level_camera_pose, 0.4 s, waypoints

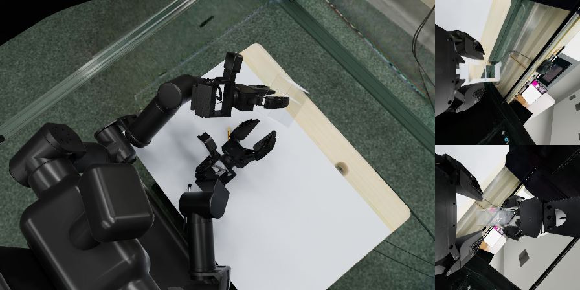R 162 1183 415, 73 -11 67, 46 -64 -61, 82. L 193 1132 485, 88 42 22, 46 -64 -62, 62. Camera 1325, 0 96 28, 100 0 0
R541796354573489567546436439082 L548783371588542522546436438062

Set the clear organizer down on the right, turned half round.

R546795358573488567546436438082 L548784371588542522546436438045
